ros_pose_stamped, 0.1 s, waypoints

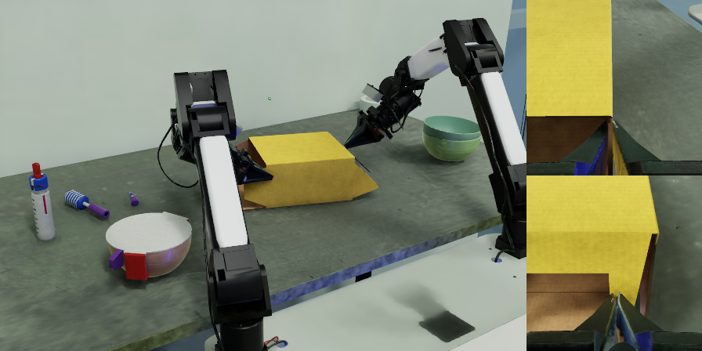R 471 -274 76, 26 77 -58, 94 -33 -2, 0. L 402 4 78, -30 -85 -43, -95 33 2, 3. Camera -640 667 592, 78 -49 -38, -53 -85 0
right_pose: {position: {x: 0.4712, y: -0.2736, z: 0.0759}, orientation: {x: -0.729, y: -0.510, z: -0.367, w: 0.271}}
right_gripper: {position: 0.0000}
left_pose: {position: {x: 0.4020, y: 0.0043, z: 0.0780}, orientation: {x: 0.495, y: -0.684, z: 0.303, w: 0.441}}
left_gripper: {position: 0.0028}

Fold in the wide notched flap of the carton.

right_pose: {position: {x: 0.4794, y: -0.2591, z: 0.0658}, orientation: {x: -0.712, y: -0.502, z: -0.399, w: 0.287}}
right_gripper: {position: 0.0003}
left_pose: {position: {x: 0.4017, y: 0.0048, z: 0.0782}, orientation: {x: 0.496, y: -0.684, z: 0.303, w: 0.441}}
left_gripper: {position: 0.0000}
